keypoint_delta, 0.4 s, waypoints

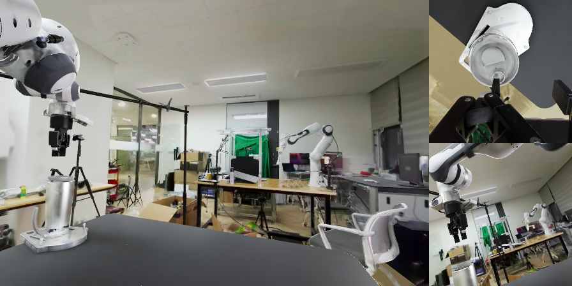R -675 12 742, 1 100 1, 39 1 -92, 60. Camera 383, 0 -7 100, 100 -2 0

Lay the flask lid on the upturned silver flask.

R502501501500501493497499501
